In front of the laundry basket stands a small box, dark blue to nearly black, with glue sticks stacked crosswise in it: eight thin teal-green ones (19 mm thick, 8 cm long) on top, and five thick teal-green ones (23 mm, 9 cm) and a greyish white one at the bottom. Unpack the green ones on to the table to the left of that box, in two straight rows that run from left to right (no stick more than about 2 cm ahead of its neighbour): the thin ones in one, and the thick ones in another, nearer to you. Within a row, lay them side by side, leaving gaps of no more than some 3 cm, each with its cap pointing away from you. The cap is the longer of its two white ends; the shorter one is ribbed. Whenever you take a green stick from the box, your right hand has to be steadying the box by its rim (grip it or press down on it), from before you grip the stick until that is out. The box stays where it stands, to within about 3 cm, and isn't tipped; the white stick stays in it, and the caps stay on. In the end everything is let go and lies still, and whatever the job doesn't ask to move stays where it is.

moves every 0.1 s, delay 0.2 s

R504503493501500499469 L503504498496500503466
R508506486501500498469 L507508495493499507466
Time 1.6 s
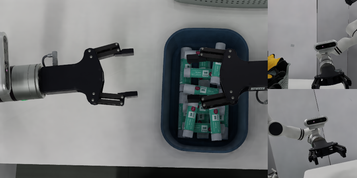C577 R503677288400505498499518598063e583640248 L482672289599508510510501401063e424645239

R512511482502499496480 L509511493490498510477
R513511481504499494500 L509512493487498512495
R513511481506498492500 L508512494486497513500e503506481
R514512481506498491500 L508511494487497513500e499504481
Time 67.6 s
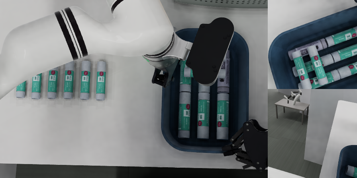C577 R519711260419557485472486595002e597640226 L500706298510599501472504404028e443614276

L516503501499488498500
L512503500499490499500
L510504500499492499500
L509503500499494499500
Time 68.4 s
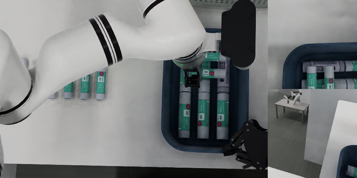C577 R519711260419557485472486595002e597640226 L508709298513599502495502400028e451617274

L504504500
L504503500e504496502
L503501500e503495502
hold
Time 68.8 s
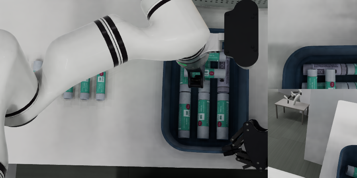C577 R519711260419557485472486595002e597640226 L510711298513599501495502400028e452616274

hold
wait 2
L501511501
L502522502
L503521499
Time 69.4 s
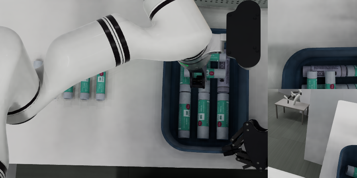C577 R519711260419557485472486595002e597640226 L510713299513599502495503400028e454617273

L503514498
L502507499500500500472
L501502499500500500472
L501500499500500500483
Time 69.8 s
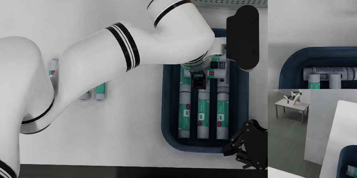C577 R519711260419557485472486595002e597640226 L511718299513599502496502400018e456619272

L500500499500500500483
L500500500500500500483
L500495500
L500489500
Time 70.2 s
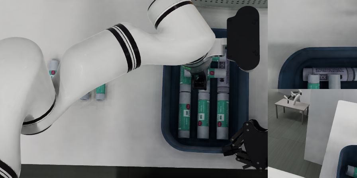C577 R519711260419557485472486595002e597640226 L511718299513599502496502400018e456618272

L501476500
L500466500
L500477501e494484508
L499493502e499491504
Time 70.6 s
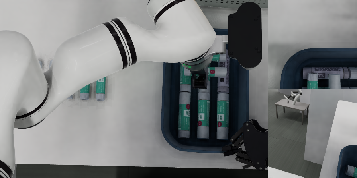C577 R519711260419557485472486595002e597640226 L511710298513599502496502400018e455616274

hold
hold
hold
hold
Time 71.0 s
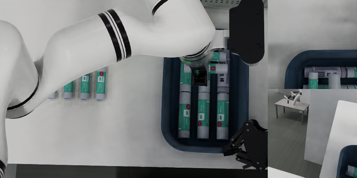C577 R519711260419557485472486595002e597640226 L511708299513599502496502400018e452613276

L492496499500494500490
L483492498500488501490
L475492499499484502490
L474494499499482501490
L474496498499481501490
L474498498499481502490
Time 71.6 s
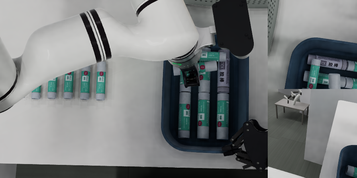C577 R519711260419557485472486595002e597640226 L503704298512599504519501402018e445612276

L474499498499481501490
L474499498500481501490
L473500498500481501490
L475501498500481501490
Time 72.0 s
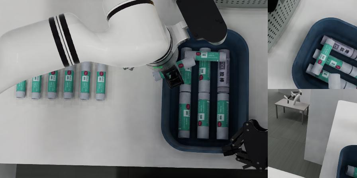C577 R519711260419557485472486595002e597640226 L492703297509599506549501413018e435613275

L474502498500480501490
L475501498500481500490e480510490
L475503498500481500490e481512488
L475506497500480500490
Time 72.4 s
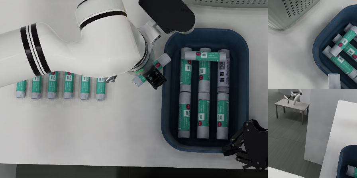C577 R519711260419557485472486595002e597640226 L483704297507599508569501428018e428615273

L477509497500480500490
L478511498500480500490
L481514498500481500490
L483517498501481500490
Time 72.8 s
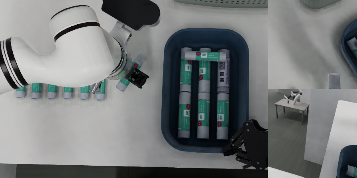C577 R519711260419557485472486595002e597640226 L474707296504599509588501452018e421619269

L488520498501481499490
L491521497501482499490
L495514498500489500490e502515489
L498512498500491500490e504514491
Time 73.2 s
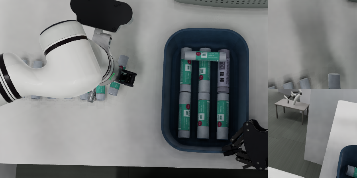C577 R519711260419557485472486595002e597640226 L468715296502599512598501478018e419624264

L500513500501488499490
L499513499500489499490
L500510499500493499490
L500507499500496500490
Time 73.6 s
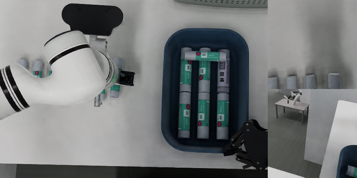C577 R519711260419557485472486595002e597640226 L467720296500599512600501493018e420629261

L500507499500497500490
L501506499
L501506499
L501506500500498500490
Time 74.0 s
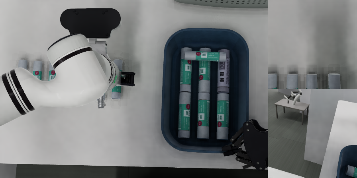C577 R519711260419557485472486595002e597640226 L467723296500599512600500497018e421630260

L500506500
L500504499500499500514
L500502499500500500512
L501501500500500500509
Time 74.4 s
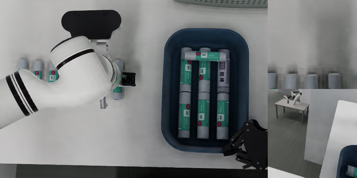C577 R519711260419557485472486595002e597640226 L467724296500599512600501499019e422631259

hold
hold
hold
hold
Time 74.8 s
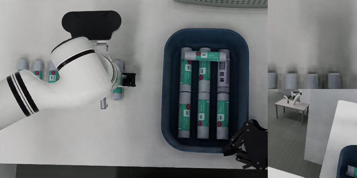C577 R519711260419557485472486595002e597640226 L467724296500599512600501499029e421631260

L500487500
L500473500
L503472502501507500500
L506479503500515501500
L511484504499518501500
L514485505500518500500
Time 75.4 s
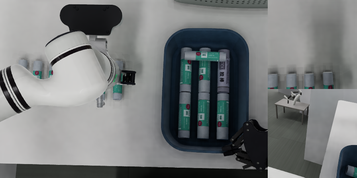C577 R519711260419557485472486595002e597640226 L469714296501599512599501484029e421627263

L515486505500519500500
L516486506500519501500
L518488506500519501500e513495509
L518489506500519501500e513496507
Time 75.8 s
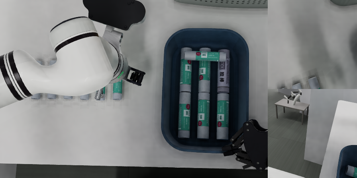C577 R519711260419557485472486595002e597640226 L476709298503599511590502456029e424623267

L519491504500519500500
L520492505501519500500
L520494505501519500500
L521496505500519501500
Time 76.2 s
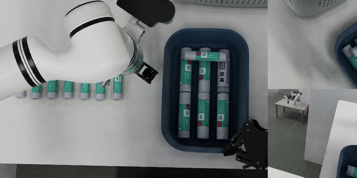C577 R519711260419557485472486595002e597640226 L482706300505599511576503435029e429620271

L521498506501519501500
L522498505501519500500
L521500505501519500500
L521501505501519500500
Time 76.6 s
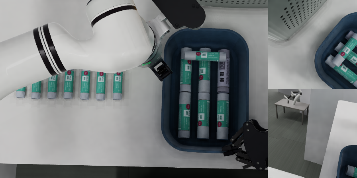C577 R519711260419557485472486595002e597640226 L491705302508599510551505414029e436617274

L521502504501519500500
L521503505501519500500
L521504505501519500500
L520504504501517500500
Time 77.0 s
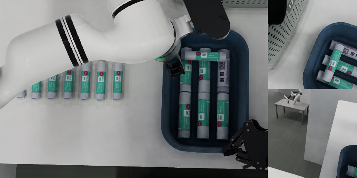C577 R519711260419557485472486595002e597640226 L499706304510599510527507404029e442616275

L513502502501511500500
L510503502501509500500
L509504502500510500500
L510504501500509500500
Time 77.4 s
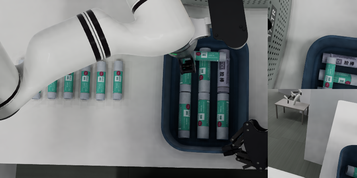C577 R519711260419557485472486595002e597640226 L504707306512599509507509401029e448615275

L509502501501507500500
L506501500500504499500
L503502500
L503504501
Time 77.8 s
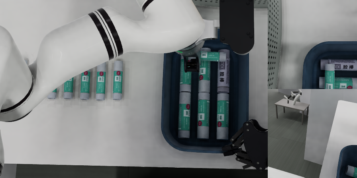C577 R519711260419557485472486595002e597640226 L508708306513599508496509400029e452615275

L504504501500501500500
L505504500
L504503500
L503501500
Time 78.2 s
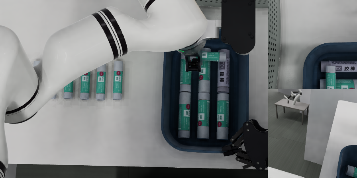C577 R519711260419557485472486595002e597640226 L508710307513599508496509400029e453615274

hold
hold
hold
hold
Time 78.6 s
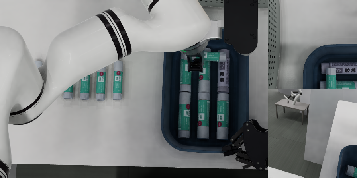C577 R519711260419557485472486595002e597640226 L509711307513599508496509401029e455616273

L502511501
L503522502
L503520500
L503513500
L502506500500501500472
L501502499500501500472
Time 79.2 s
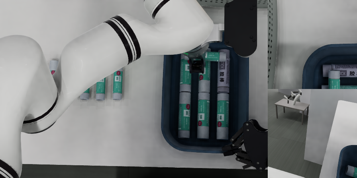C577 R519711260419557485472486595002e597640226 L510718308513599508495509401029e458618272

L501500500500500500483
L500500500500500500483
L500500500500500500483
L500494500
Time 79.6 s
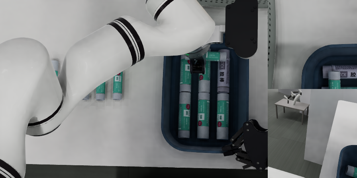C577 R519711260419557485472486595002e597640226 L510718307513599508495509401018e459618272

L500489500
L499477501
L499466501
L499477502
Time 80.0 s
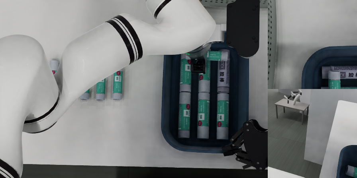C577 R519711260419557485472486595002e597640226 L511711307513599508495509401018e457616273

L498493502e496492504
L498500500e498496502
hold
hold
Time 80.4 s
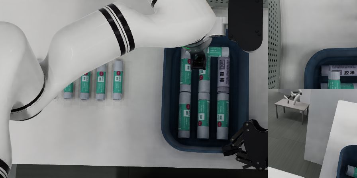C577 R519711260419557485472486595002e597640226 L510708307513599508494509401018e455613275

hold
hold
hold
L492496498500506501490
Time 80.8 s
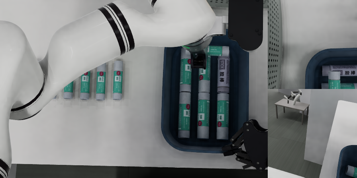C577 R519711260419557485472486595002e597640226 L510707307513599508495509401018e454613275

L484491495500512502490
L479490495500516503490
L478491495500518503490
L478492494499519502490
L477493494499519503490
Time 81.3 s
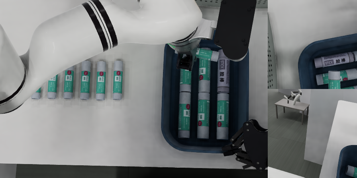C577 R519711260419557485472486595002e597640226 L503703305511599506472509404018e448611277

L477495494499518503490
L478497493499519502490
L477500493499519502490
L477501493498518502490
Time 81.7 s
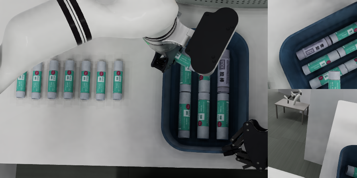C577 R519711260419557485472486595002e597640226 L495701303509600502445506417018e442609278

L478503493498518502490
L478505494498519501490
L479509493498519501490
L480512494498518501490
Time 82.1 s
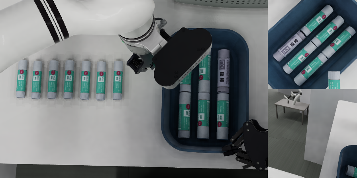C577 R519711260419557485472486595002e597640226 L484703300506600497421503439018e436609277

L485516494498519501490
L486518496498518501490
L491520496498519500490
L493521496498519500490e506515495
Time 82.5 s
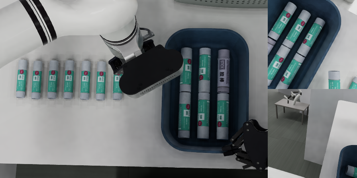C577 R519711260419557485472486595002e597640226 L478708299503600493408500461018e434611276

L496522496498518500490e510515495
L497520497497515500490
L499514499498511499490
L502511499499508499490
